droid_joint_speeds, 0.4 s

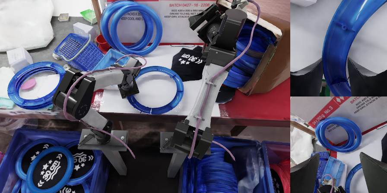R joints -21 55 71 -23 -31 41, 309 -196 417, 98 16 -10, 5 -72 -69, 72. L joints -28 79 40 -34 -14 -47, 225 84 40, 37 7 -92, 34 -94 7, 39. Camera -308 -41 867, 54 5 -84, 5 -100 -3

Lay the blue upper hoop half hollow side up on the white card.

[0.00, 0.00, 0.00, 0.00, 0.00, 0.00, 0.16, -0.02, 0.00, 0.00, 0.00, -0.03, -0.02, 1.00]
